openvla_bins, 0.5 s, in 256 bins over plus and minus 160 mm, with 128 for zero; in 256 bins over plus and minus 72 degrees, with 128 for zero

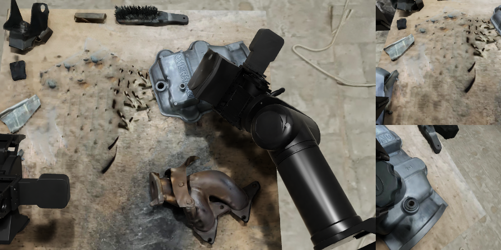R 68 -111 975, -16 -32 93, 84 44 30, 60. L -317 66 832, -1 -22 97, -4 97 22, 88. Camera 972, 0 -28 -96

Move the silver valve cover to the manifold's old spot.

126 126 117 127 128 128 47 127 128 128 128 128 128 215
